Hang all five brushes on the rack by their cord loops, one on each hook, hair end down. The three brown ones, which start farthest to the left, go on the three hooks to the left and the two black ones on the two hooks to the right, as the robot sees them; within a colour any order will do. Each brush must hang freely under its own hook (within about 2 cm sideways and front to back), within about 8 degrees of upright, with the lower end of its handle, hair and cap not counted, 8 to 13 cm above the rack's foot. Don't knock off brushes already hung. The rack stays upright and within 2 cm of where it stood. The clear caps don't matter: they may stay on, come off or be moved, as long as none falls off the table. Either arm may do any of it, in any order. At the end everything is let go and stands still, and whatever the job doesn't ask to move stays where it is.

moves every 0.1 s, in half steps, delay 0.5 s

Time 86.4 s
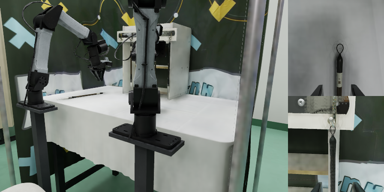C512 R524491489550483585586497449024 L436540552516596521575502433023

L497520488492504504500
L497516490494502504500
L496510494
L498506494
L498506496
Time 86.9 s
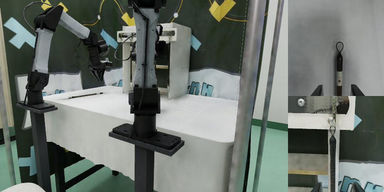C512 R524491489550483585586497449024 L436540551516597519574501433023

L498504496
L498504498
hold
hold
hold
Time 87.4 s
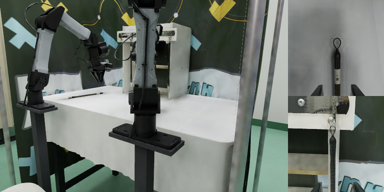C512 R524491489550483585586497449024 L436542550515598516573500432023

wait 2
L492528494
L485550487
L487546489
L496536502506502496500
L505524516510502493500
L505528514510502493500
L503526512508502494500
L507522514506500494500
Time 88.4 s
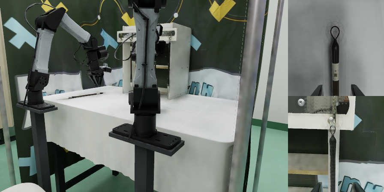C512 R524491489550483585586497449024 L433549546512599512573499432023

L509518517506500494500
L507514516506500494500
L507514514506500494500
L505508512504500496500
L507510512
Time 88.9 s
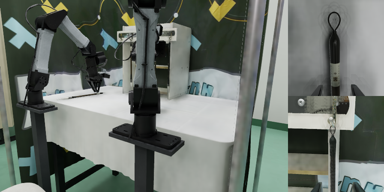C512 R524491489550483585586497449024 L432556545512598512572500431023

L505510510
L505510510
L505510510
L505510510
L505510510
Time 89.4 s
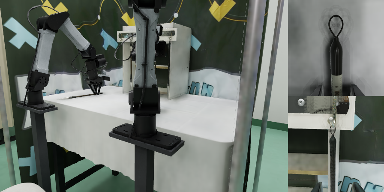C512 R524491489550483585586497449024 L432560545513598513573500431023

L504510508
L504510506
L502510506
L502510506
L502510504
L502510504
L502510504
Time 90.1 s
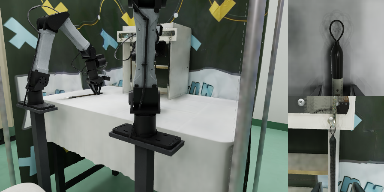C512 R524491489550483585586497449024 L432560546514598514573500431023

L502510504
L500510502
L500510502
L500510502
L500510502
L500510500
L500510500
L498510500
L498510500
L498508498
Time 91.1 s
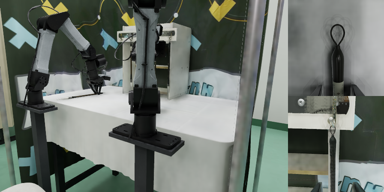C512 R524491489550483585586497449024 L433560547515598515573500431023

L498506498
L498508498498500500477
L498508498498500500477
L498508494498502502491
L498508492496502502494
L498508492496502502494
L498508492496502502494
L500488492
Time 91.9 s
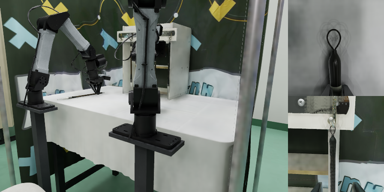C512 R524491489550483585586497449024 L433560548515597517573501431009

L500468492
L506434492502500498494
L514400497510500493494
L528360500525498483494
L542324500540498472494
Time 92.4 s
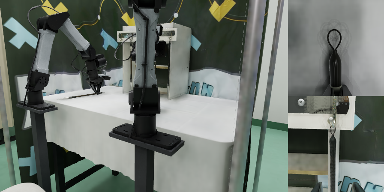C512 R524491489550483585586497449024 L433560548515597517573500431007

L538354502533496476494
L536360500536494474494
L532366498536492474494
L538350496544490469494
L544332499552490463494
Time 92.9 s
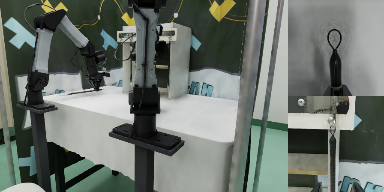C512 R524491489550483585586497449024 L432555547515597516573500431007

L540338502554488461494
L538354502552486461494
L532370502550486461494
L532374504552486459494
L530378506555486455494
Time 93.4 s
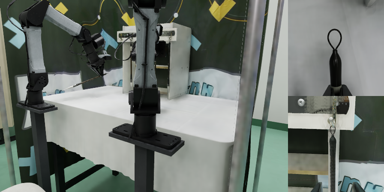C512 R524491489550483585586497449024 L442529545532587538572503431007

L530376506555484451494
L528378506557484449494
L526378506557484445494
L522380505557486443494
L520378505558486441494
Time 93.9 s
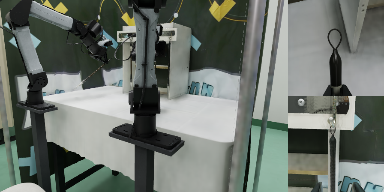C512 R524491489550483585586497449024 L449513543545569557574507433007

L518376503558488441494
L516376499556490441494
L510384497551490445494
L504394494547490451494
L500402492543492454494
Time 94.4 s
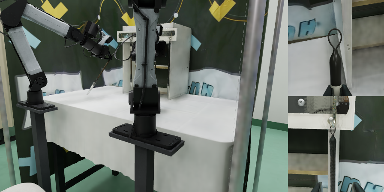C512 R524491489550483585586497449024 L456506541554540574577510438007

L494406492539492456494
L494412496535492458494
L494420496530494462494
L496428504526494467494
L498436508522496471494
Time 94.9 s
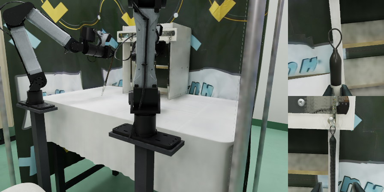C512 R524491489550483585586497449024 L460500541558512581580508441007

L497442510517496475494
L498444506515496479494
L496442508513496481494
L497442510511496481494
L499444514511496481494
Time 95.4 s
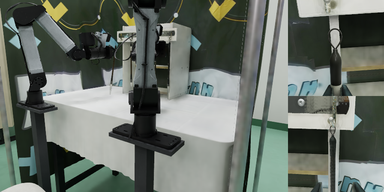C512 R524491489550483585586497449024 L462496541557491582582505444007

L501444514509498482494
L500440508509498482494
L498438502509500482494
L498438498509500482494
L498440498509500482494
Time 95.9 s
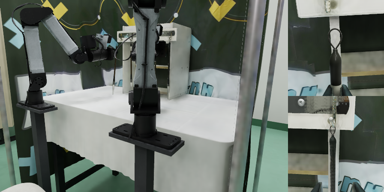C512 R524491489550483585586497449024 L463497543556487582583505444007

L498442498509500482494
L498442498509500482494
L498448498509500486494
L496462498507500490494
L496476496502500494494
L496484496
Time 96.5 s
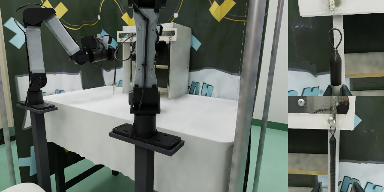C512 R524491489550483585586497449024 L463497545554486583584504446007

L498490498
hold
L500506502
L502508500
L502508500
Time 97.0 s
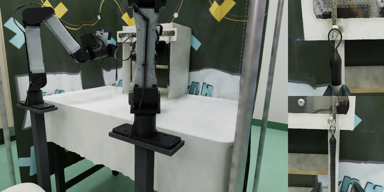C512 R524491489550483585586497449024 L464491545554480582584501446007

L500508500
L500506502
L500506502
hold
hold
hold
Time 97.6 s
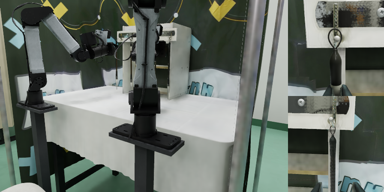C512 R524491489550483585586497449024 L463489545553479582584501446007

L500500500
hold
L502500502
L502500504
L504500506
L508500508
L507502510
L507508512
L509514513
L511516513
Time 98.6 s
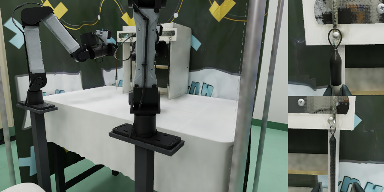C512 R524491489550483585586497449024 L463490545553479582584501446007

L511514513500498502494
L511514515
L511516517500498504494
L509516517
L507510516
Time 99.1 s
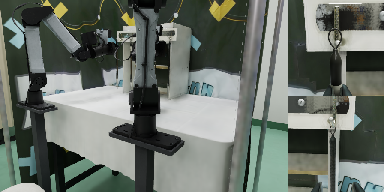C512 R524491489550483585586497449024 L464488546553478582584500446007

L509512517500498502494
L507508512
L505506510
L504508508
L504510506
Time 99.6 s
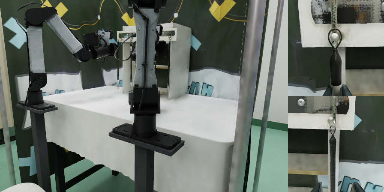C512 R524491489550483585586497449024 L465490547553480583584501447007

L504510506
L504510506
L502508506
hold
L500496500
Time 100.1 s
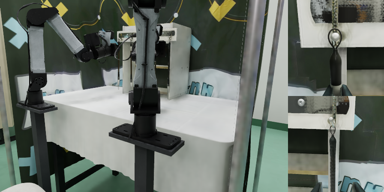C512 R524491489550483585586497449024 L466490549552480583585501447007

L502494498
L502496498
hold
hold
hold
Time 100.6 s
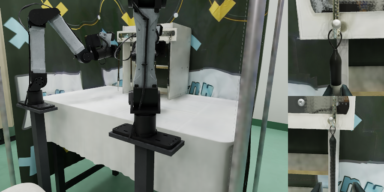C512 R524491489550483585586497449024 L466492550552481584585502448007

L502502498500500500518
L502502498500500500518
L502502498500500502514
hold
hold
hold
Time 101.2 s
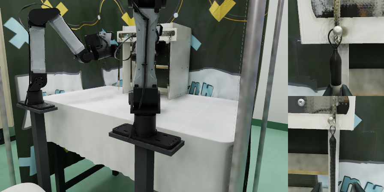C512 R524491489550483585586497449024 L466492550551480583585501448007

L496502496
L493504490
L481506475
L470510458
L461510444
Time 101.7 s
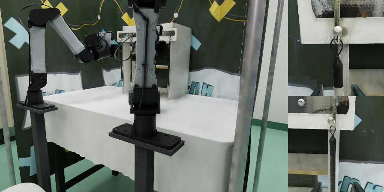C512 R524491489550483585586497449024 L466491550551480583585501448023

L459502446
L459496456
L462498466500496496500
L469498476500496496500
L473500478
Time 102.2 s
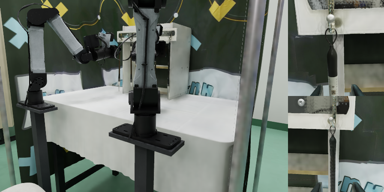C512 R524491489550483585586497449024 L465494546553482583584503446023

L477502481
L475504479
L475502481
L473500480
L475500481
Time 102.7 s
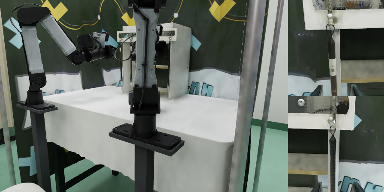C512 R524491489550483585586497449024 L461494539554481582584502446023

L479500485
L483500489
L484502493
L484502495
L484502495
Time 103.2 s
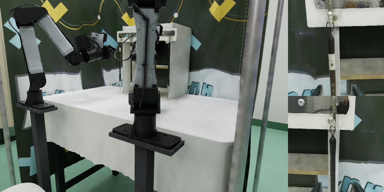C512 R524491489550483585586497449024 L459494536554481582584502446023

L486502495
L488500495
L494500498
hold
hold
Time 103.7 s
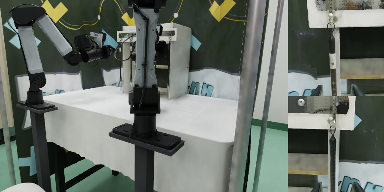C512 R524491489550483585586497449024 L458494535553480582584502446023

hold
hold
hold
hold
hold
